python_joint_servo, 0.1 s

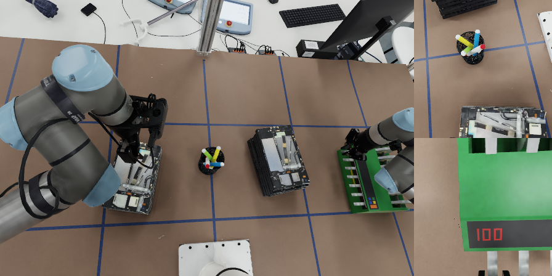R joints 56 -95 105 -71 125 136, 438 -561 99, 1 0 -100, -100 4 -1, 24. L joints -51 -113 -130 -75 -134 42, 391 241 334, -5 -25 -97, -98 19 0, 88. Camera 149 195 980, 36 -18 -92, -7 -98 17
right.servo_j([0.983, -1.655, 1.825, -1.239, 2.174, 2.369])
right.gripper.move(0.024)
left.servo_j([-0.897, -1.979, -2.265, -1.302, -2.340, 0.733])
left.gripper.move(0.088)

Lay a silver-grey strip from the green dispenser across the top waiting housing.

right.servo_j([0.991, -1.664, 1.811, -1.222, 2.178, 2.367])
right.gripper.move(0.000)
